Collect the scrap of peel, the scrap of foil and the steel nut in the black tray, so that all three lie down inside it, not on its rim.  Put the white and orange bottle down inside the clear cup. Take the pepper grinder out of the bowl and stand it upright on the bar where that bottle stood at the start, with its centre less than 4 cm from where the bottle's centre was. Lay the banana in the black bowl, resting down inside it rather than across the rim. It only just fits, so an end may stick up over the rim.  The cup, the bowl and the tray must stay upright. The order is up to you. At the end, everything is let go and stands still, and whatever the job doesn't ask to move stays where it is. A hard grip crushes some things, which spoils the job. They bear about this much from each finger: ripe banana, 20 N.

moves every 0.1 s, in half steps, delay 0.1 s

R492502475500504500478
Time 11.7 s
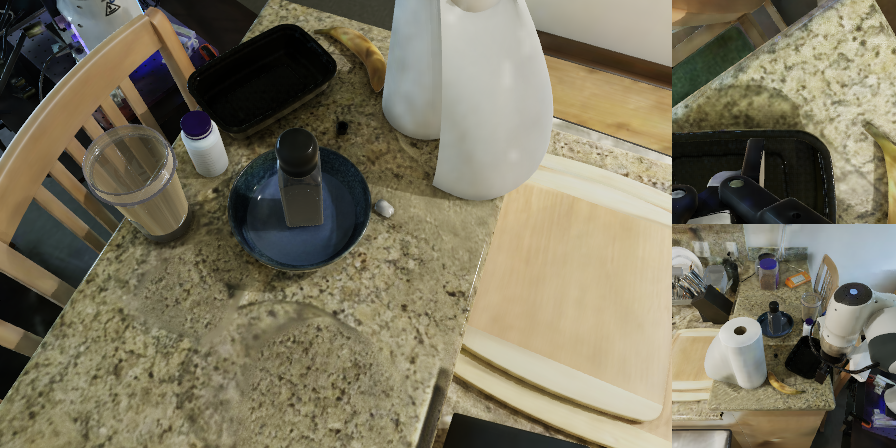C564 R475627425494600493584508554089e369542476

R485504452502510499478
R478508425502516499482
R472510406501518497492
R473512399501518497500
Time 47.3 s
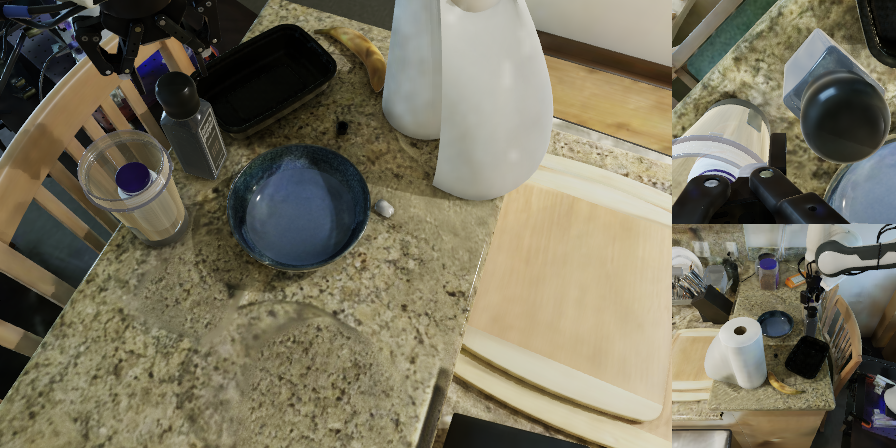C564 R450617350499600500592501540070e386540450

R583488524502470499472
R589520522503468501472
R589542515503468501475
R586554508503466501486
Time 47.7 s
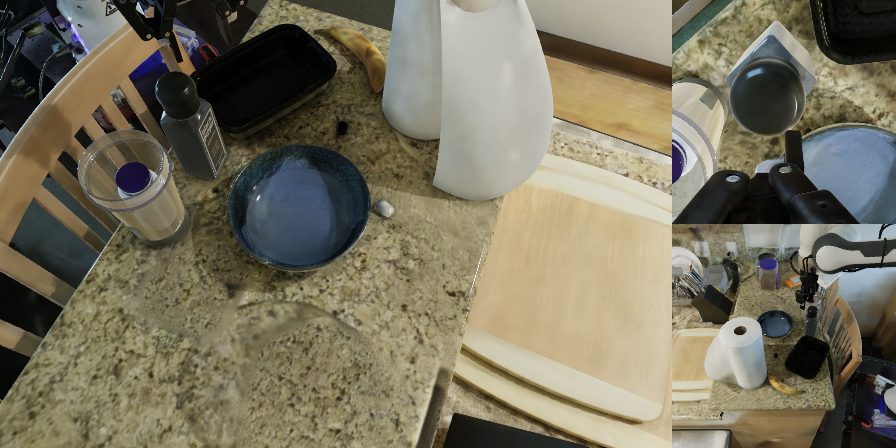C564 R461612355499600499587501549051e387540450

R583562502502466499500
R584566498501466497500
R581570497500468496500
R579572498498468496500
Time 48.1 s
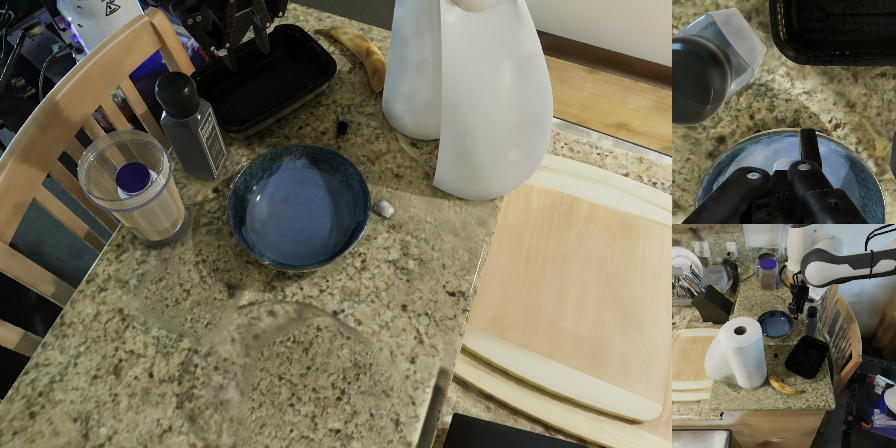C564 R472619359498600500579501561042e392542446

R575576499498468496500
R574578502498466496500
R571582503498466496500
R567584505498466496500
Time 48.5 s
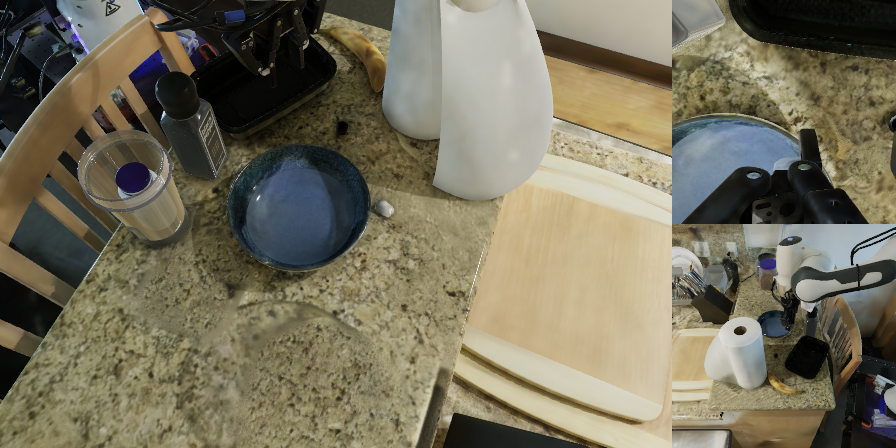C564 R482629361498600500571501571042e397543442

R563586506498468496500
R560586508498468496500
R543568504498476496500
R538562504498476496500
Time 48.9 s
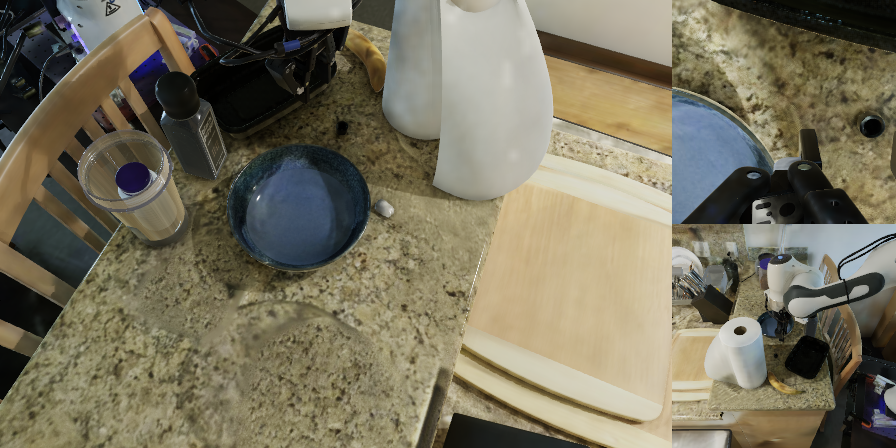C564 R491639364498600500561501579042e401545438

R534554503498478496500
R534552503498478496500
R529546503498482496500
R527544502500484496500
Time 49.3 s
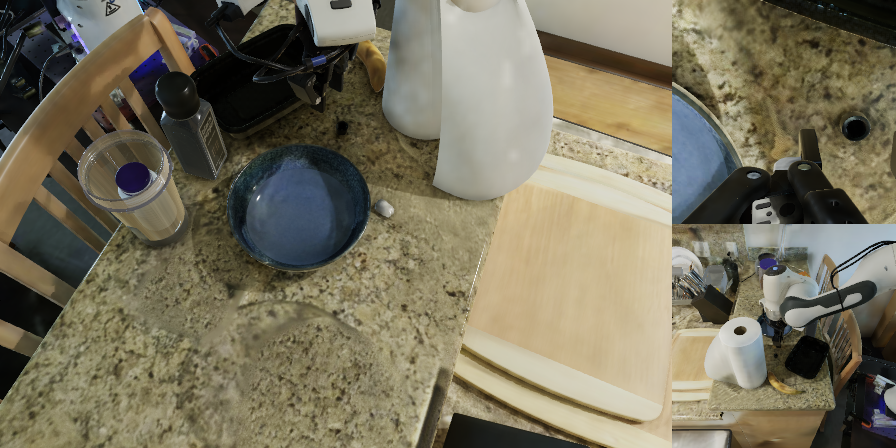C564 R495645366498600500555501584042e404547436

R523538499500486496500
R521534498498486496500
R521532498498488496500
R521532498498488496500
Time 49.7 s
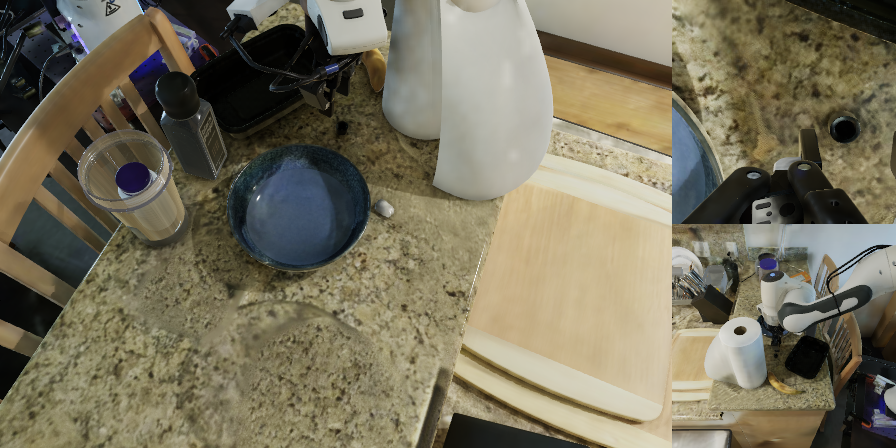C564 R497649367498600500551501586042e406548435

R519532499498488496500
R518530497498488496500
R516526496500490496500
R513522495500492496500
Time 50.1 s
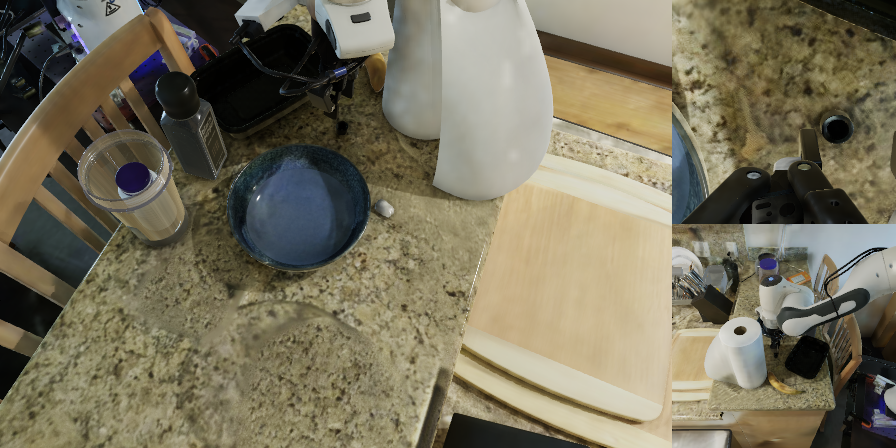C564 R499651368498600500549501587042e407549434

R510518494500492496500
R510514492498492496500
R510514492498492496500
R510514492498494496500
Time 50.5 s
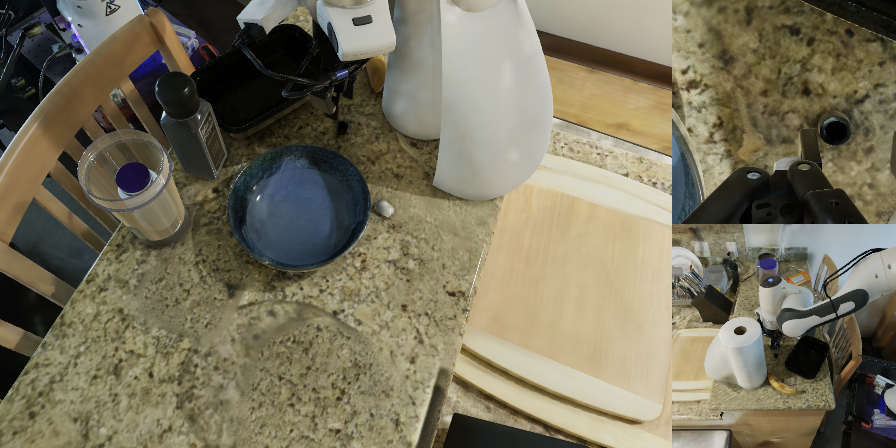C564 R499652368498600500548501588042e408549434

R508514494500494496500
R505510496
R501506497
hold
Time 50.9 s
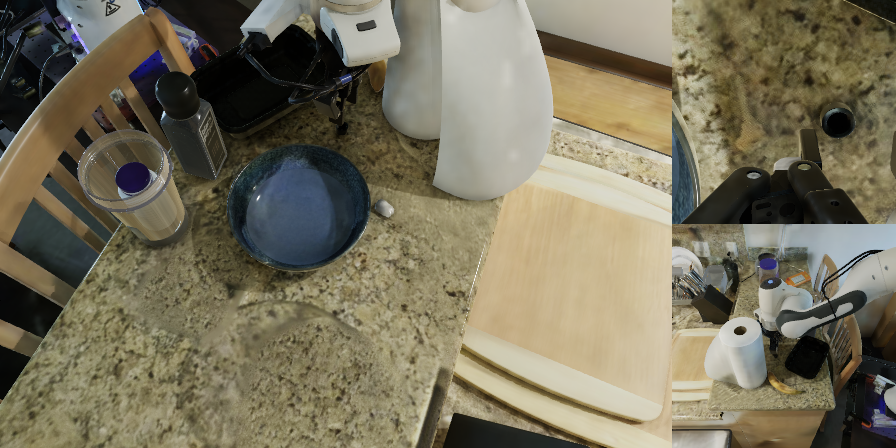C564 R500654367499600500546501589042e408549433

hold
R496498502
R496498502
R499498503
R499498503
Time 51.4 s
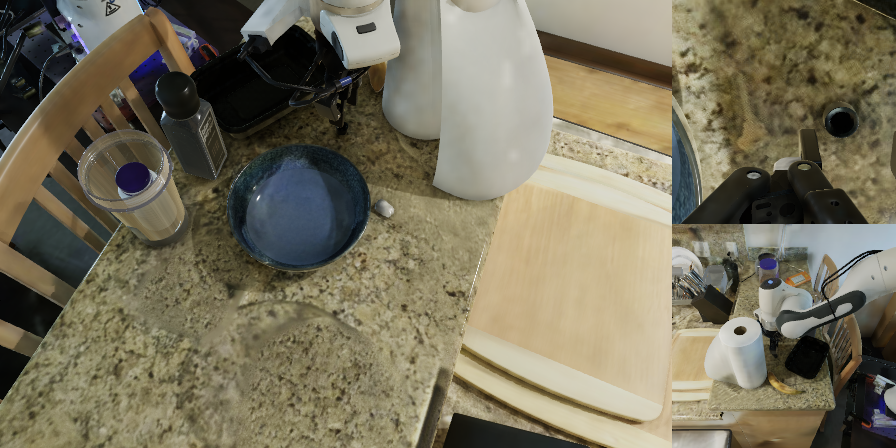C564 R500654366500600500545501589042e408550433

R499498503
R499498503
R499498503
R499498503
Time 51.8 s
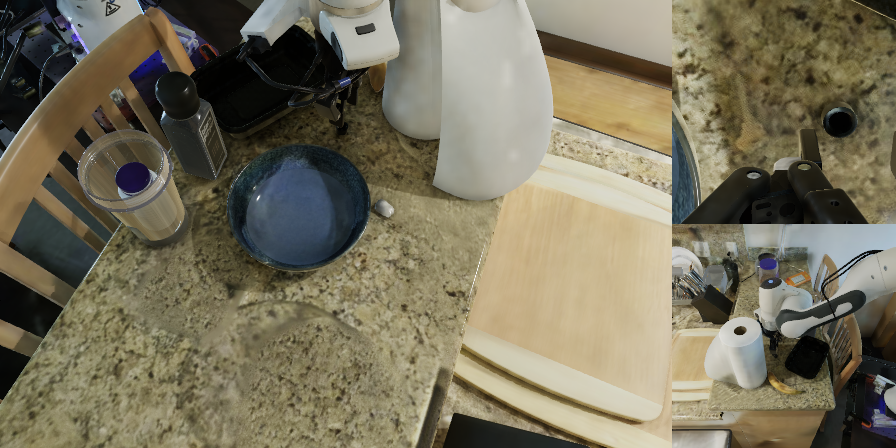C564 R501654367500600500546500589042e408550433

R498514501
R496526502
R496534502
R498536501
R501534497
R505532496
